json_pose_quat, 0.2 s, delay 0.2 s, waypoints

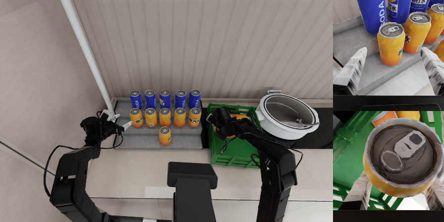R 429 -234 186, 59 -26 -77, 57 -54 62, 66. L 428 299 234, 84 -49 -23, -50 -87 0, 82. Camera -46 46 843, 66 4 -75, 6 -100 -1
{"right": {"position": [0.429, -0.234, 0.186], "rotation": [0.261, 0.848, 0.405, 0.222], "gripper": 0.066}, "left": {"position": [0.428, 0.299, 0.234], "rotation": [0.160, 0.756, -0.203, 0.602], "gripper": 0.082}}

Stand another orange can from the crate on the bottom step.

{"right": {"position": [0.424, -0.144, 0.206], "rotation": [0.138, 0.868, 0.153, 0.452], "gripper": 0.025}, "left": {"position": [0.429, 0.299, 0.234], "rotation": [0.159, 0.761, -0.201, 0.596]}}
